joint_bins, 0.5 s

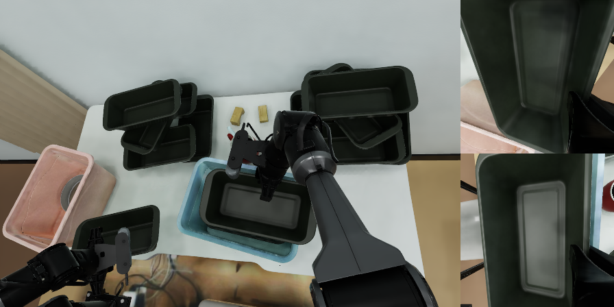R joints 16 105 -77 24 64 -77, 325 -116 267, -10 38 -92, 98 -12 -16, 7. L joints -34 67 -24 15 54 31, 133 264 219, 7 18 -98, -97 -23 -12, 7. Camera 145 -218 880, 35 27 -90, 7 -96 -26

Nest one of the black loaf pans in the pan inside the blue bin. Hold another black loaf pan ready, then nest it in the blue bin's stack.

149 152 115 129 111 144 0 95 111 123 139 150 97 0
